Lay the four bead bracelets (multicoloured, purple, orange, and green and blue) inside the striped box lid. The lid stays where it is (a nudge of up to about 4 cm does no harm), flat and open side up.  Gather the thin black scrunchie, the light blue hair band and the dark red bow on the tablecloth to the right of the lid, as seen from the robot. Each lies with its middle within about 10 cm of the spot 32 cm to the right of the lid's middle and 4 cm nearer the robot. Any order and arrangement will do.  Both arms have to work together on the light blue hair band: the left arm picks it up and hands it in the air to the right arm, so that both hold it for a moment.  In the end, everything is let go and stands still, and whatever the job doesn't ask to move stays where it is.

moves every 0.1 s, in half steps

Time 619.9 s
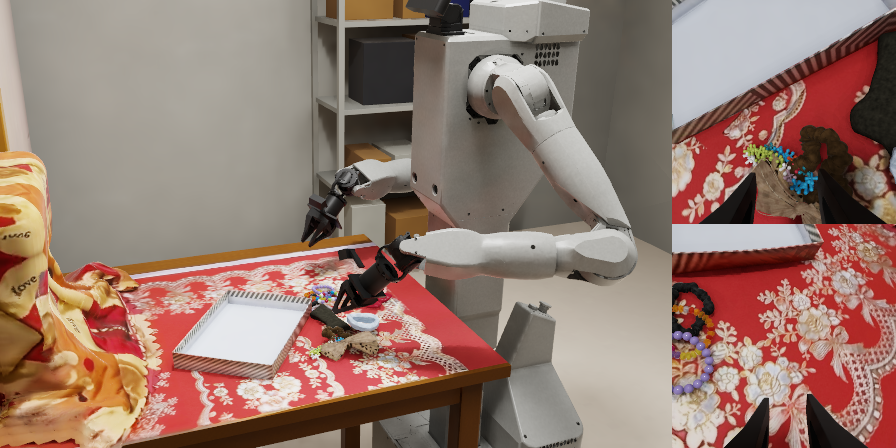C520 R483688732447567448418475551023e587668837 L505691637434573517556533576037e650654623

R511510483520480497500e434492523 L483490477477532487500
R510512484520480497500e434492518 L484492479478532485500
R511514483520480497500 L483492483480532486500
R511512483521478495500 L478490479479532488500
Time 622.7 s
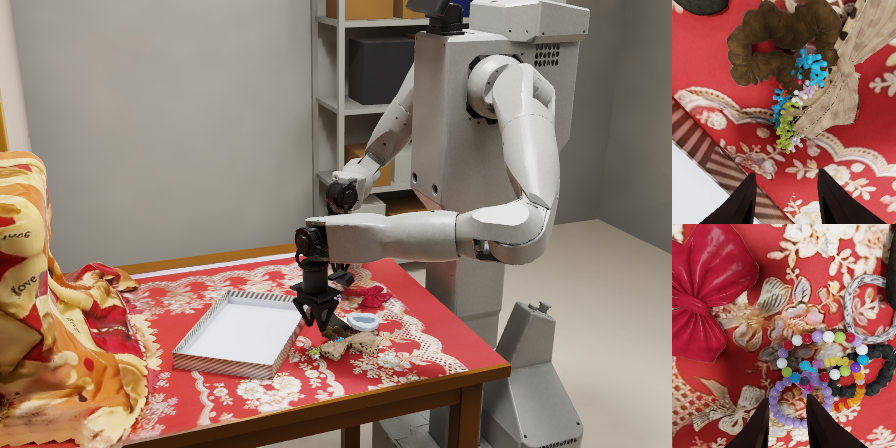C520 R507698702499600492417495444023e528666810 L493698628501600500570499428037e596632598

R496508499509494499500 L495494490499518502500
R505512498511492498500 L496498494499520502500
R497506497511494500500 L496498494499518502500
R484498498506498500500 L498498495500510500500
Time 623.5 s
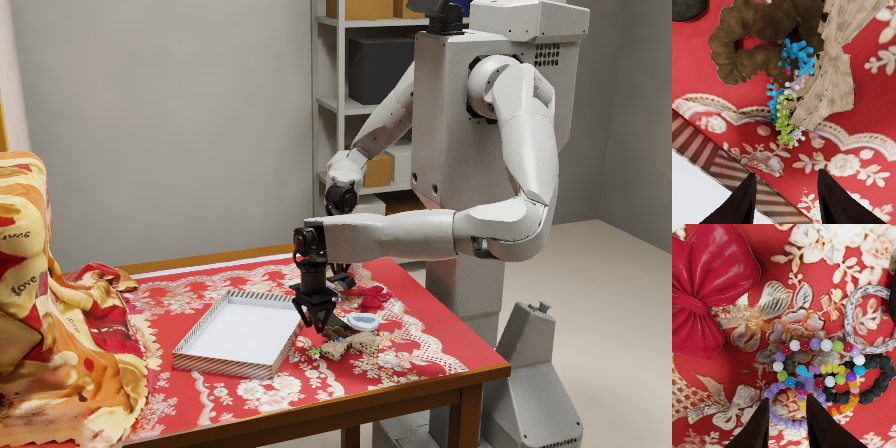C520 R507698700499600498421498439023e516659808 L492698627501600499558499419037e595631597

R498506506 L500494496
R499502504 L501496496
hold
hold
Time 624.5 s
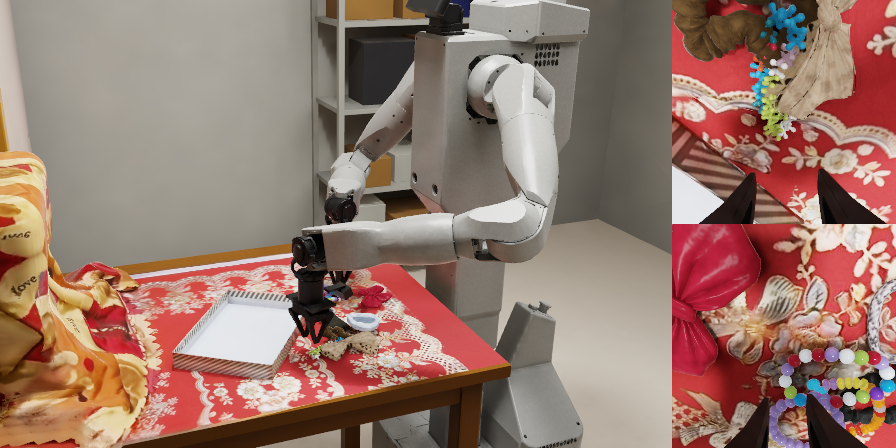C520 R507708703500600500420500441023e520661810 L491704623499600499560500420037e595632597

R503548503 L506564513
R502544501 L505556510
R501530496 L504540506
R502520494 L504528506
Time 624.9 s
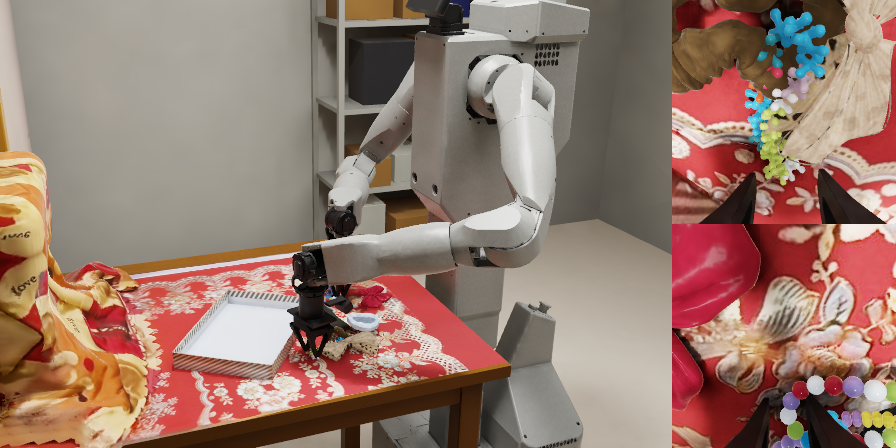C520 R507715704500600500419501441023e524664810 L491712624500600499560500420037e594635600

R502508494500500500477 L502516505500502500463e496496499
R500506496499500502477 L502510505500502500463e497494497
R498506493499500504487 L504504501500500500477
R496506492499500504488 L499502502500500500485
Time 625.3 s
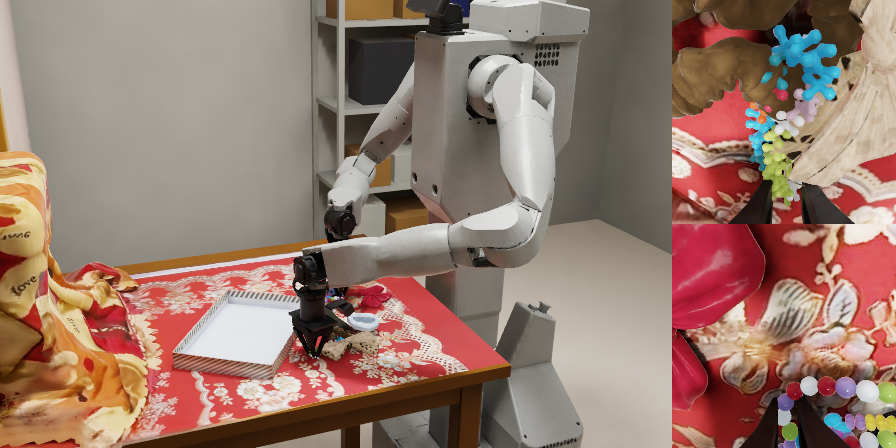C520 R508715704502600501419502441012e524664810 L491715625500600500558500419017e594635600

R496506492499498504489 L499502502500500500485
R496506492 L501502503500500500485
R496480492 L498478506
R496456492 L492454510
R489420490 L480420508
R474394484 L466392505
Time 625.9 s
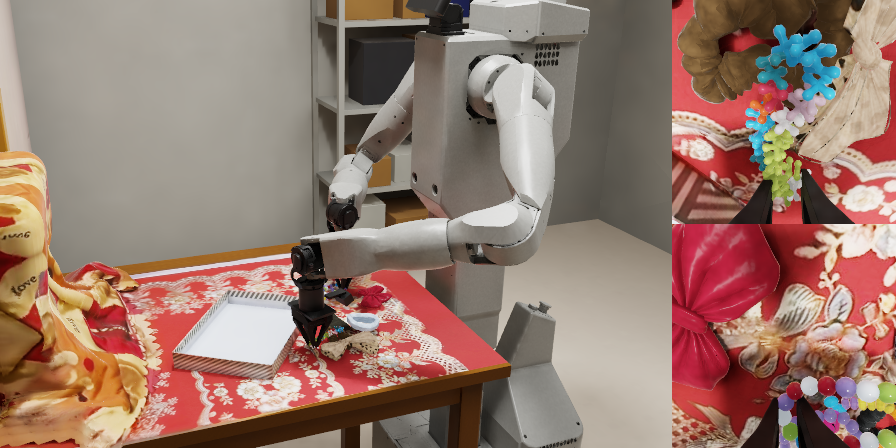C520 R509707703503600502420503440011e521662809 L491706627502600500559499419017e593633599

R469426486496500505490 L472422496
R477468492496502505490 L483466494
Re492494504
R505508504e494496504 L509512503
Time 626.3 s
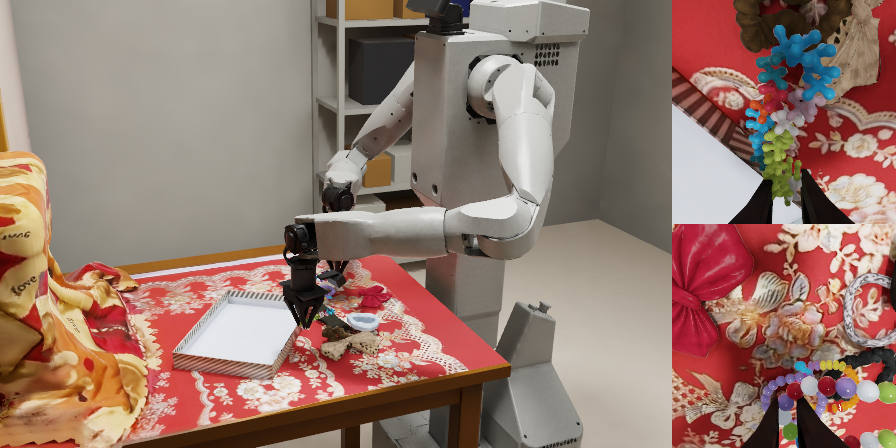C520 R506700702501600500420500441011e516659808 L486697627499600500559501419017e591630597

L506508500
R492494499
R496496499
hold
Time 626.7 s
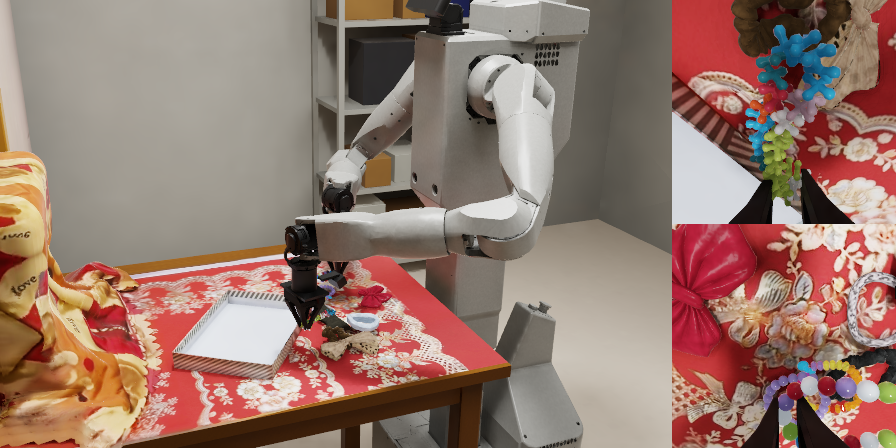C520 R506700702501600500419500441011e516659808 L487698627499600500559501419017e590630598

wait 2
R473500488500496500490 L479500494
R445498475500494500490 L457500489500502500490
R447498476 L459498491
R449492471499496502490e467480473 L446490501
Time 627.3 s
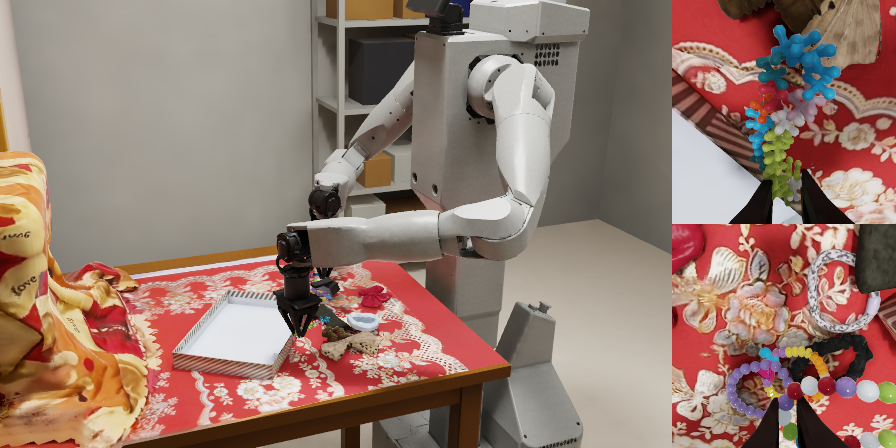C520 R496700699500600500420500440011e513657805 L483699623501600499560499420017e587631599

R447496470500492500490e462476471 L441490499502506501490
R433494467500492500490 L432494494e436488517
R447492476 L454492498e457482506
R453494476500496500490 L451486495
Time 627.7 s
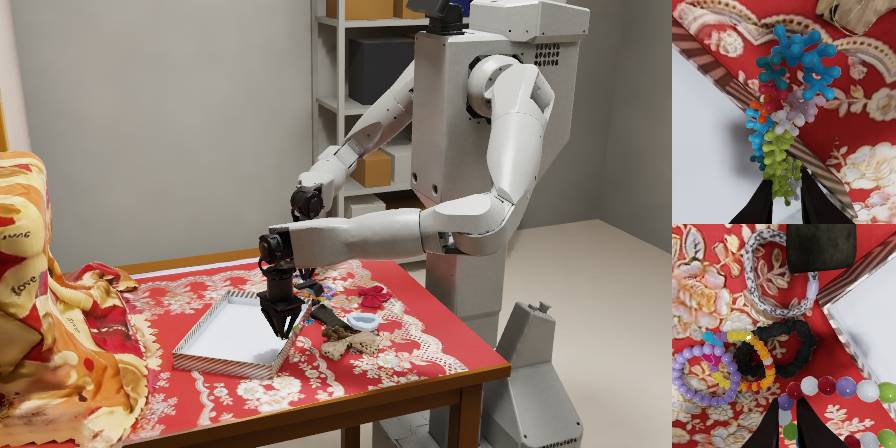C520 R485699695499600500422499437011e508654800 L474701622502600499558498418017e579630601

R451498471501494498490e464472470 L440484491501504503490
R438500465499494497490e456464463 L432492488
R447488476 L449490505
R446486478499496504490 L451490505501504503490e455480511
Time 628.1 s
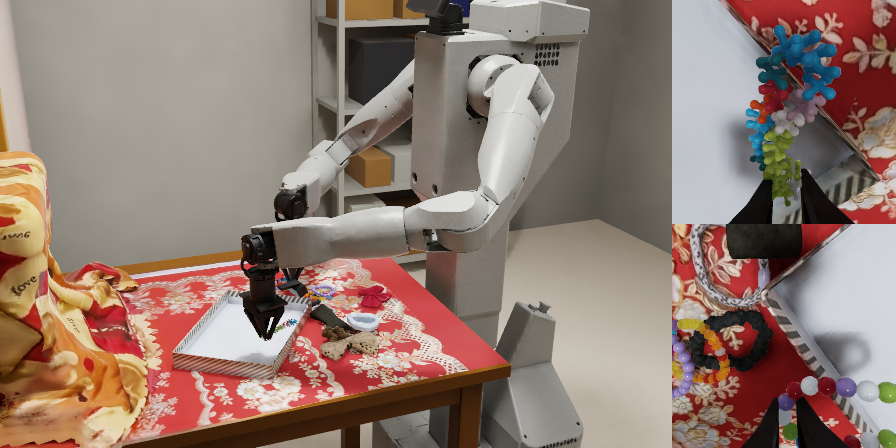C520 R475699690500600500425500434011e501648794 L464700620501600500557500418017e570629605

R446496472500492500490 L445492499e448476515
R438500465501492498490e465466455 L432486481
R462498475e467464473 L445478493
R451490476499496502490 L448492502500504504490
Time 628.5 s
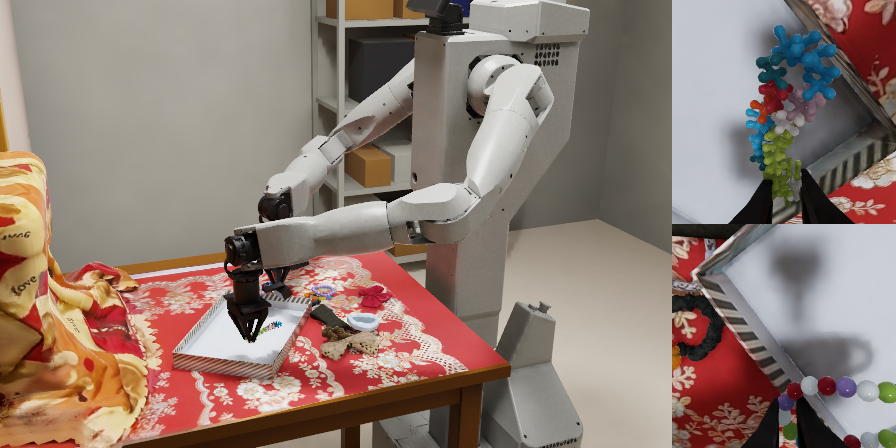C520 R466699685501600500428501431011e496644788 L455699617500600500556499417017e561626609

R438496471499494502490 L447508500501506503490e445480527
R431508468500494500490 L438514494e433476537
R462504475e482476468 L456498499
R483520483e488484481 L466496507
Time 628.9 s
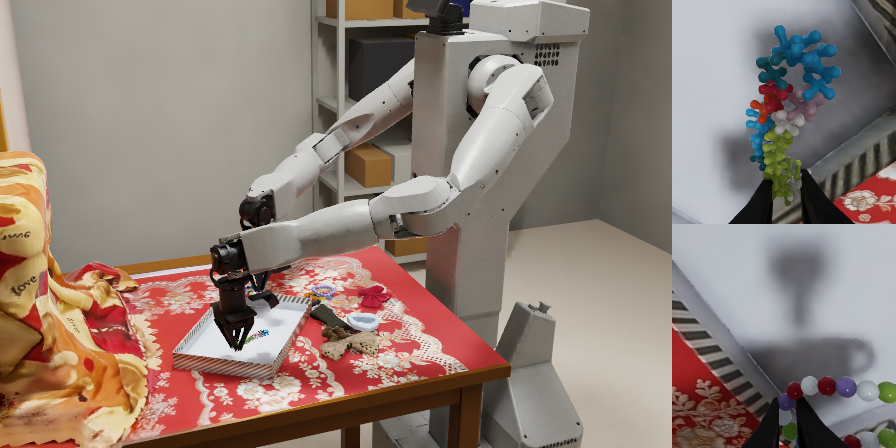C520 R455701681500600500430500428011e494641782 L448703616501600500555499416017e553624614

R489532490 L481514510
R487544495502498501490 L492528505e481490510
R493542495 L500532500e483488506
R501530492 L493512502
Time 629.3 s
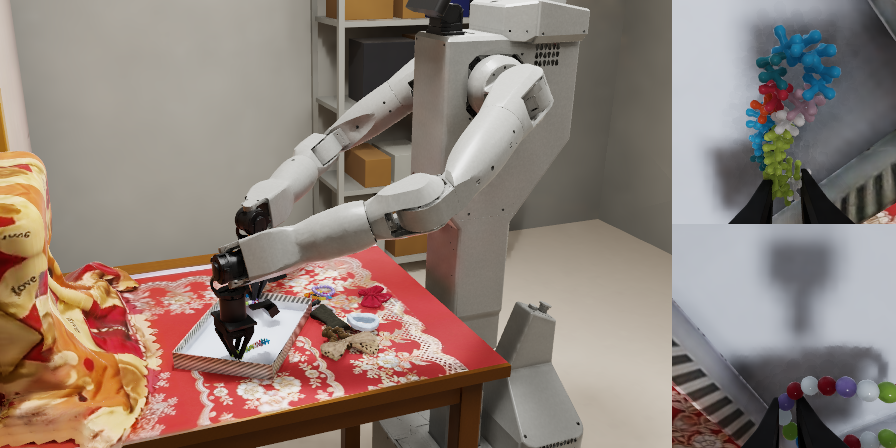C520 R452707680500600500430500429011e494640779 L449710615502600499553498416017e551623615

R505522493 L483498506
R506520496 L485498507
R505520498 L491504507e486484503
R506522500e499498497 L495508507e487482501
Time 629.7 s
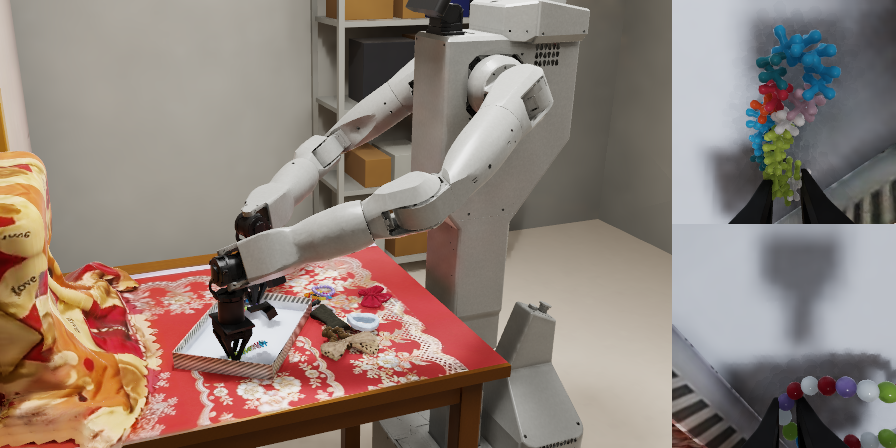C520 R452710679500600500430500428011e495641778 L448712615501600500553499415017e550622615

R505520498e497498497 L491500501
R505518498 L486496503
R499508497 L487496506
R502504494498498499514 L492498510500502500521
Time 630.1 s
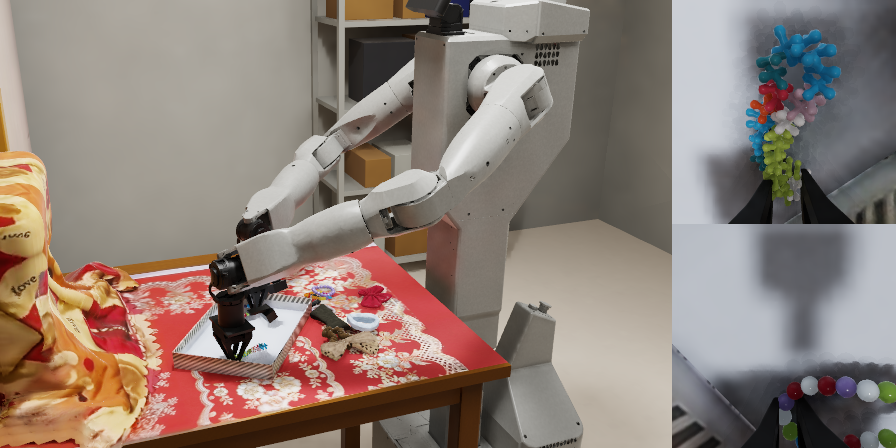C520 R453713680500600501430501428011e495641778 L447713615501600500554500416017e549622616

R504502495498498499514 L493498506500502500521e489482500
R503502497500500500512 L493496506500502500518e490482498
R505502498 L490488503
R505502498 L489490507
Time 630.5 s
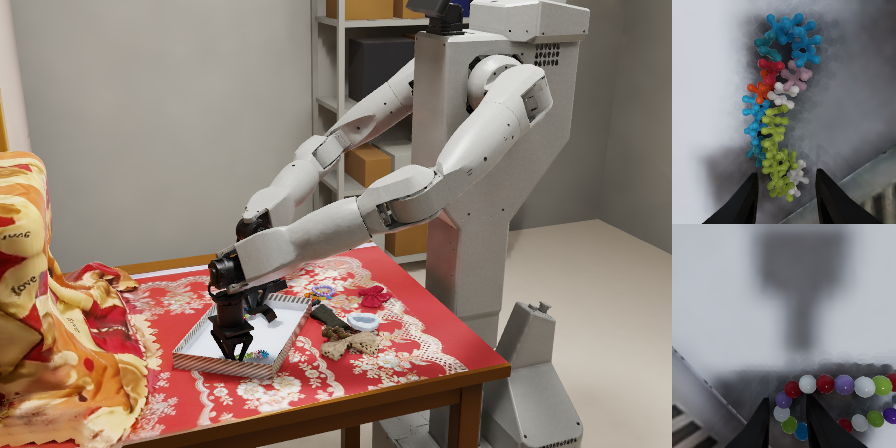C520 R453713679500600500431500428023e495641778 L447712615501600499553499415035e548619615

R503502497 L493494506
R503502499 L495498507
hold
hold
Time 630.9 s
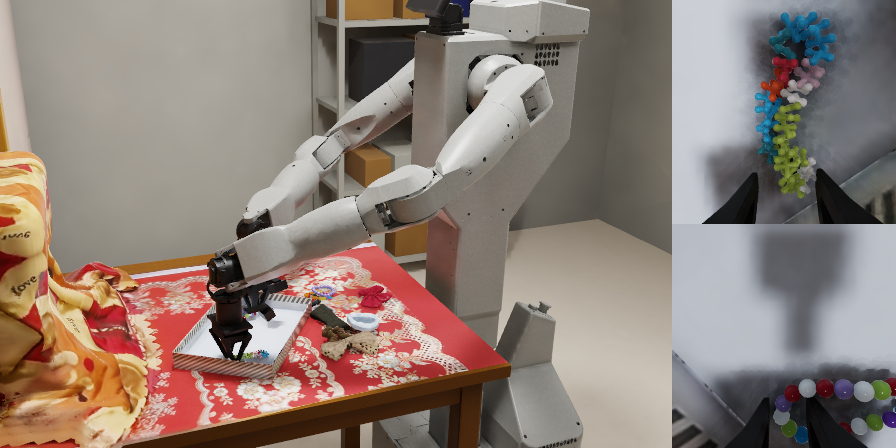C520 R453713679500600500431500428023e495641777 L446712616500600499553499415035e548619616

hold
hold
R500476500500498500500 L502462501500506500500
R500452500 L504426501500512500500
R510428508500494500500 L530408517501520503540
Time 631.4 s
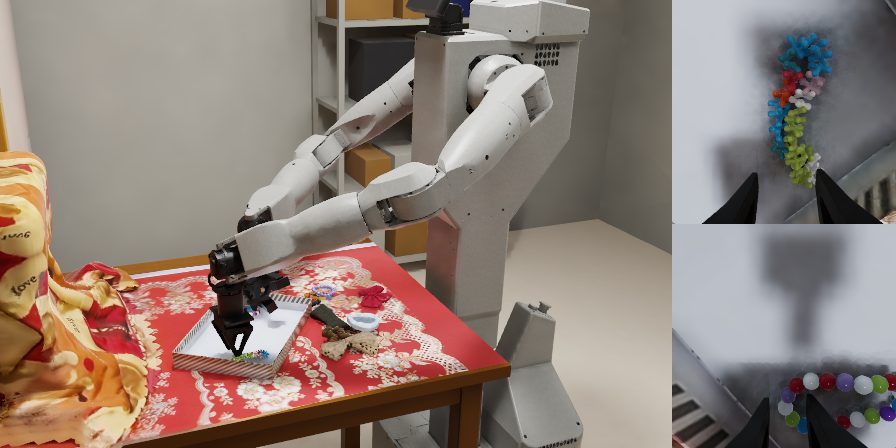C520 R454711679501600501432501427023e494641778 L447708618502600500549499413035e548618614

R513414516499494502500 L558408517499522504540
R521440529499496502500 L580446521499518502534
R529472538499496502500 L582480520500514500515
R537492544e492488557 L580502525501512498506
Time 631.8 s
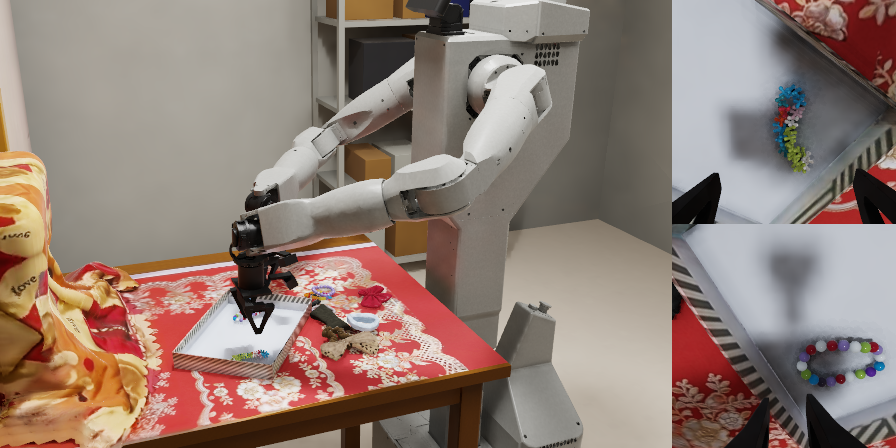C520 R459698683499600499435499424023e491637787 L459694624499600500537500407081e561610600

R530504534e490486543 L558506517499506497500
R526500533500498500500 L554502520500508500500
R526490527 L560498528500510500500
R536492535499496502500 L572498535500512500500
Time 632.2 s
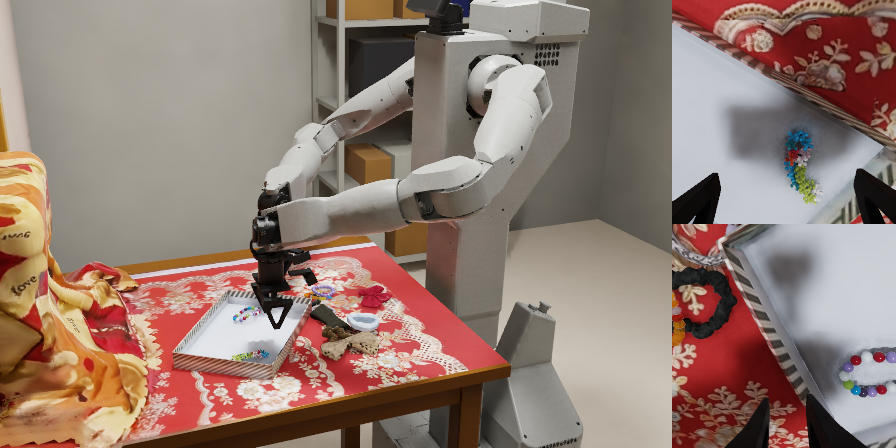C520 R466699688500600499436500423023e491636794 L468694630499600500531500405081e568610596

R525502531 L555502514500506500500
R529506532e496486535 L557502513501508498500
R536502535500498500500e494484538 L563500521498510499500
R541496539 L572498529498512499500
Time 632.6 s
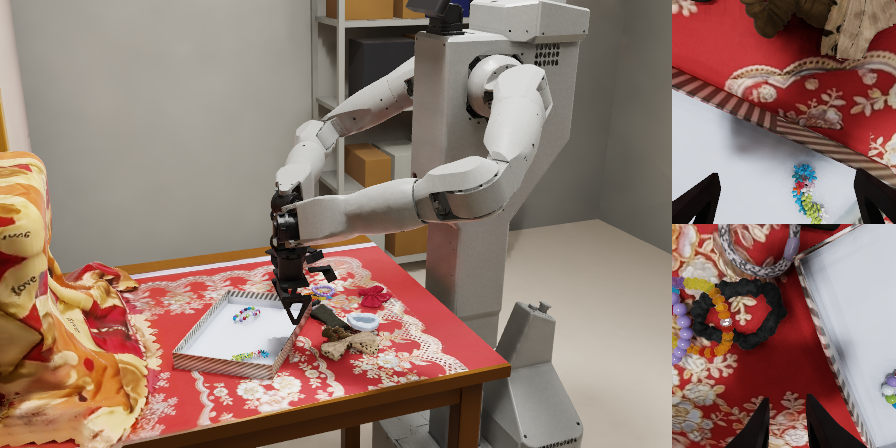C520 R475700695501600500438501422023e491635801 L481693635499600500524500403081e576609592

R519492528 L556502523501508498500
R525498531500498500500 L555502518501508498500
R537502533 L561498525500508500500
R546502538500496500500 L572498524498510499500
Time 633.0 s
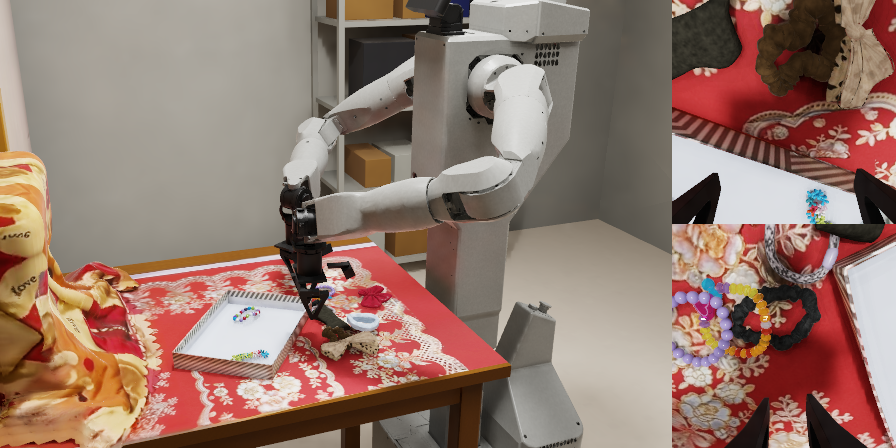C520 R479698699501600499439500421023e492634807 L489693639499600500519500402081e581608590

R531504531e500488530 L556502521500508500500
R529504532e498486529 L554502520500508500500e537508492
R531498531502498501500 L561498527500510500500
R534494536 L574500530499510497500
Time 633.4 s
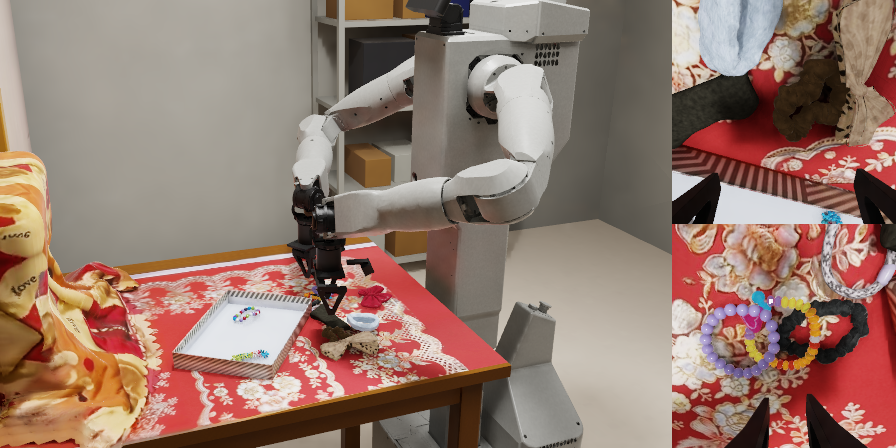C520 R488700706501600500440501420023e492633813 L502693646499600500511500401081e589609588

R526496527499498502500 L556502523501508498500
R526500527 L552500521500508500500
R530502528500498500500 L556498523500510500500
R529502530 L555498518500508500500
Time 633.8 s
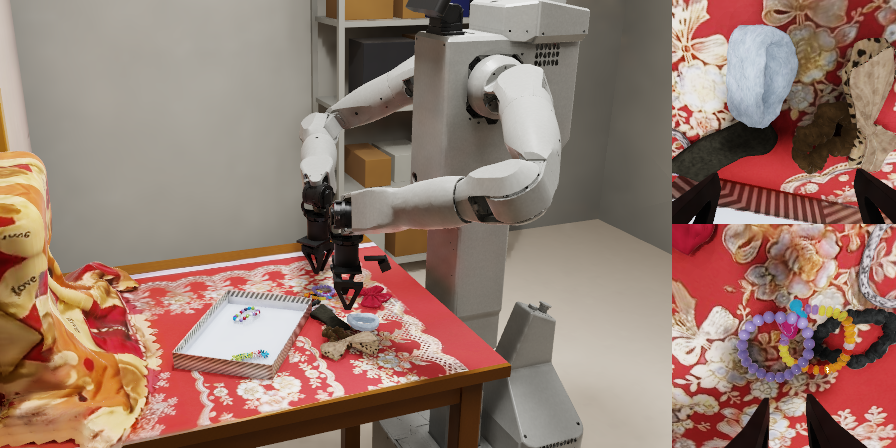C520 R494699711501600500442501419023e494633818 L512692651499600500505500400081e594608586

R524502526500498500500 L551502519501506498500
R516502519 L536502513498504499500e526510499
R513500516 L528500510498504499500e522510499
R512500513 L527502512
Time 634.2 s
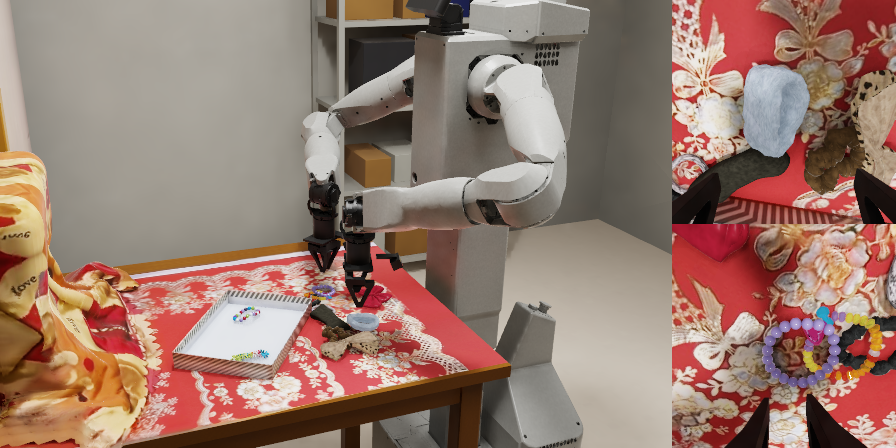C520 R497700714501600500442500418023e495633821 L518692654500600500502500400081e598609586

R510500512500498500500 L526502510500504500500
R507502511 L519500505
R507500509 L520502503
R507500509 L519502505501502498500
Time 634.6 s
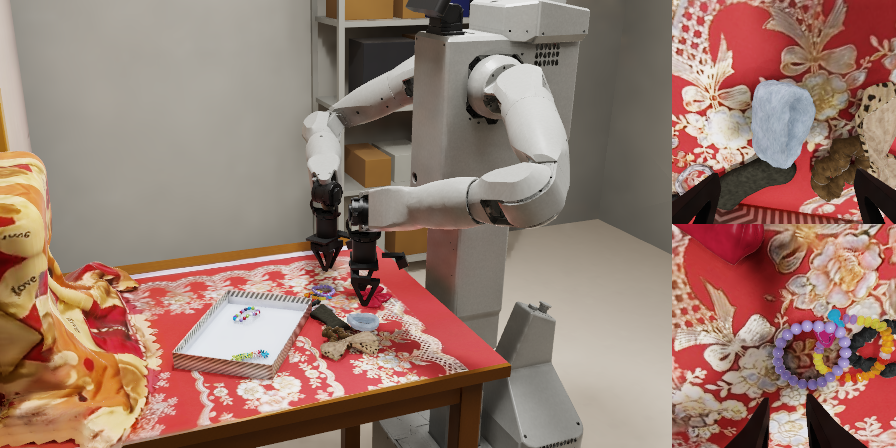C520 R499700715501600500443501418023e496632823 L522692655500600500500500400081e600609586

R507500509 L519500505
R505500508 L514500503
R502502505 L510502502
L504502500
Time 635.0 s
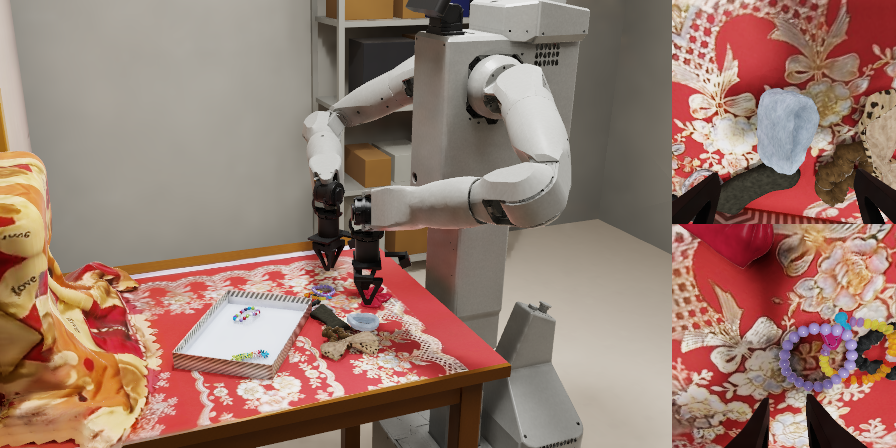C520 R500700716501600500443501418023e496632824 L523692656500600500499500400081e601609585

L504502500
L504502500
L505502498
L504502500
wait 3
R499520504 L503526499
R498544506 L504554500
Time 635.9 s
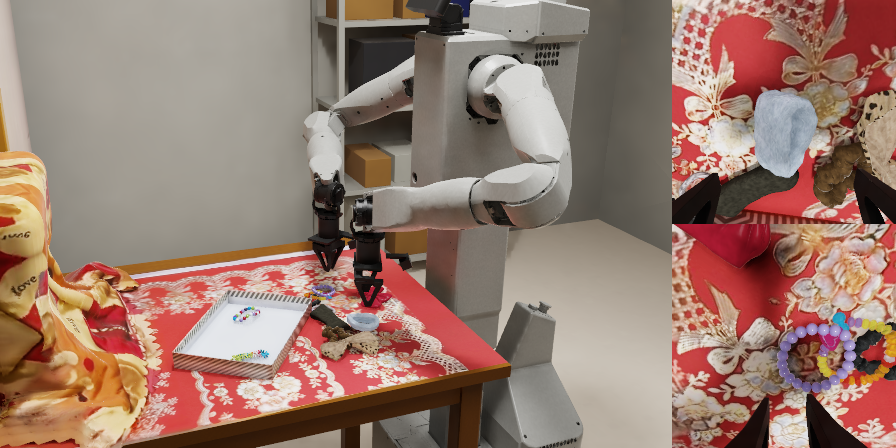C520 R500701716500600499443499418023e496633824 L524694655499600499499499400082e601610586

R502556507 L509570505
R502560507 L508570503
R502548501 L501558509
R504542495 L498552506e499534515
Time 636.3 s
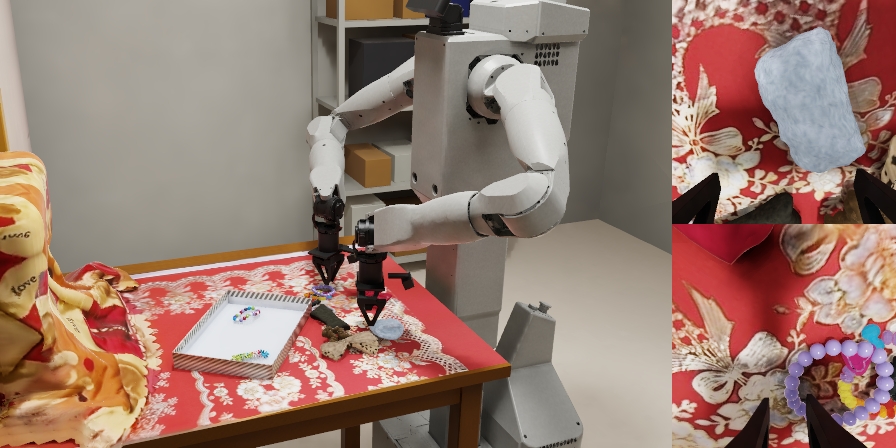C520 R499712718500600500442500419023e499636824 L525707655500600499499499400082e601615587

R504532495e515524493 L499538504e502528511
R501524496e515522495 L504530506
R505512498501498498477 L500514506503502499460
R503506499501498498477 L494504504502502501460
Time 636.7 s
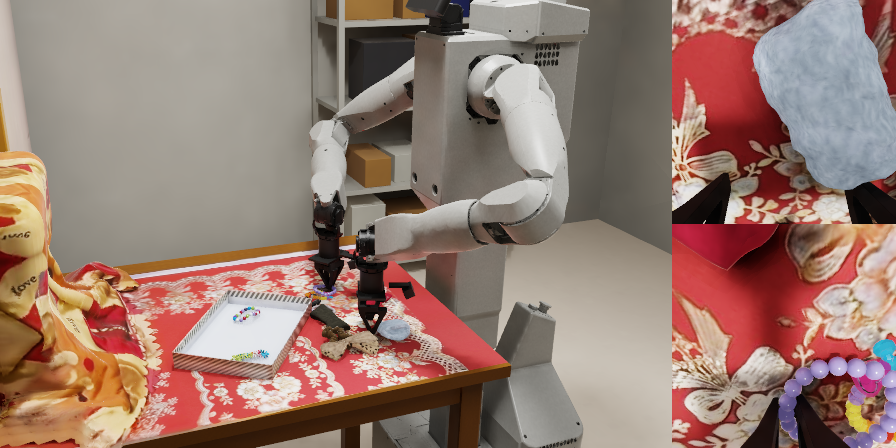C520 R500715718501600501442502418010e501639824 L526712655500600500499500400059e602618589

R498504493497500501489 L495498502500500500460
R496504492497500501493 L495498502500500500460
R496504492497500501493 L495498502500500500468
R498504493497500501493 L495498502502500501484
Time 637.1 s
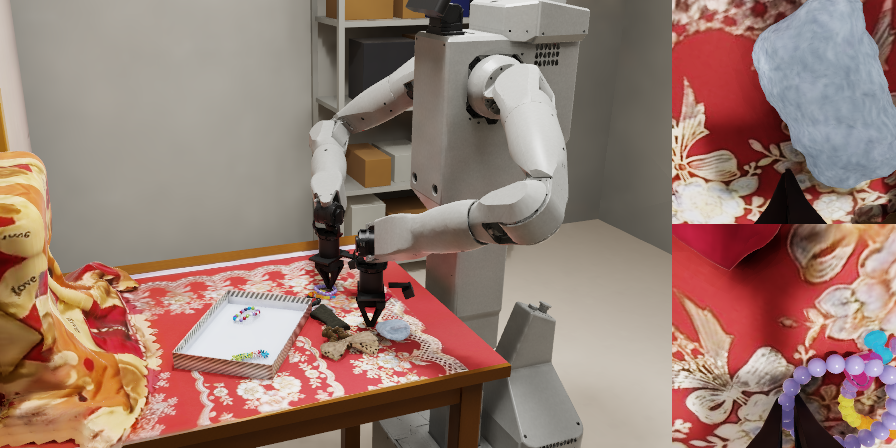C520 R500715718501600501442502418008e501639824 L526712656500600499499499400000e602618589

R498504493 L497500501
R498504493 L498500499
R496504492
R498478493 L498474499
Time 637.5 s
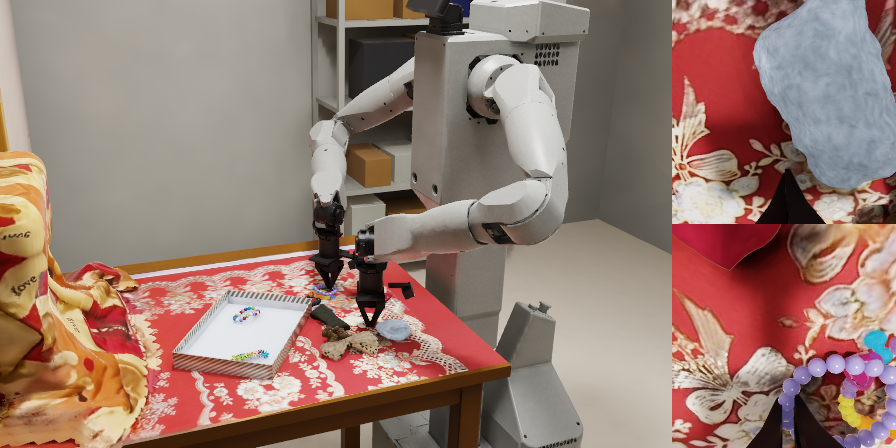C520 R500715718501600501442502418007e501639824 L526712656500600500499500400000e602618589

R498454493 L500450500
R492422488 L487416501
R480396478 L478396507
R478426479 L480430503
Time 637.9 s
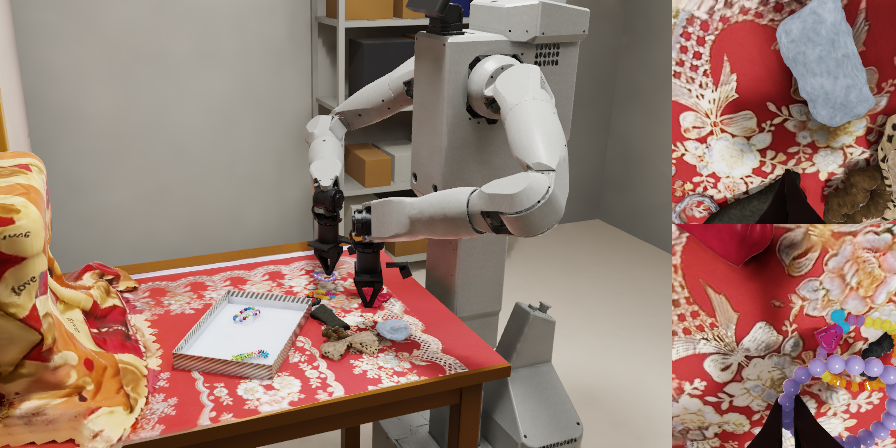C520 R498702715500600500443500418007e498635823 L523697658501600500499500400000e601614587

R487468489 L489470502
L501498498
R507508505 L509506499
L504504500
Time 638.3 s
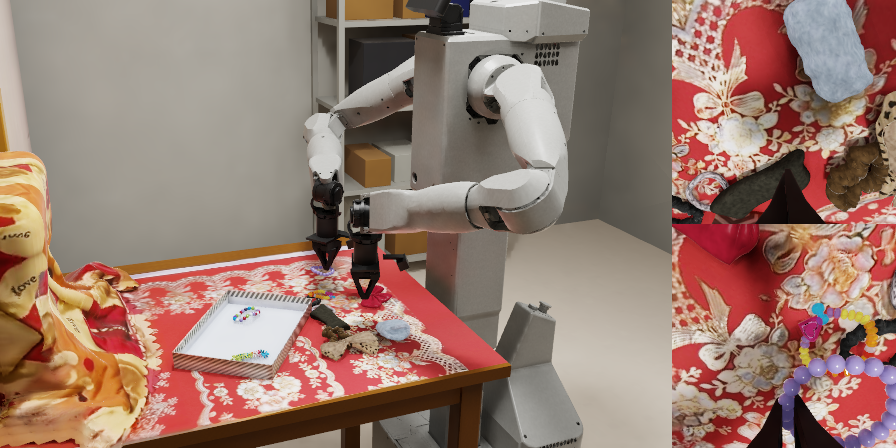C520 R498699714499600499444499417007e497634823 L522694658499600501499501400000e600613587

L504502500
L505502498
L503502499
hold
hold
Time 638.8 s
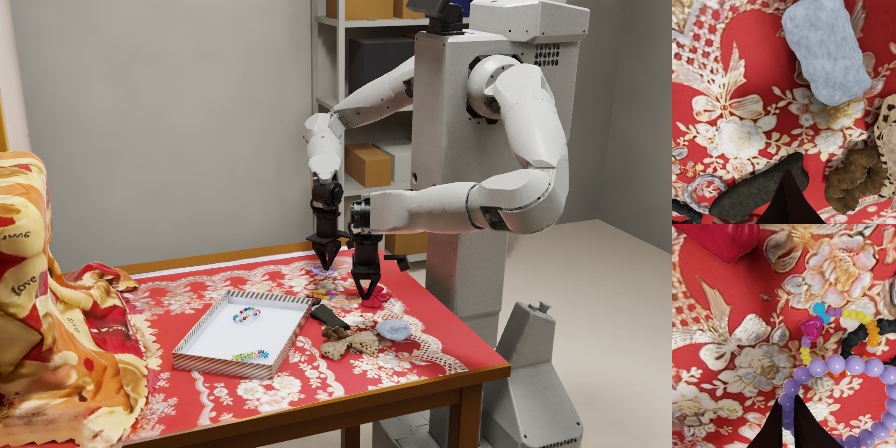C520 R498699715500600499443499418007e497634823 L523695658500600500499500400000e600613587

hold
R484498475 L517498495500490500540
R467498450500504500494 L534494489500478500540
R469496446 L532496484498480499540
R470490438497502501494 L532494488500482500540
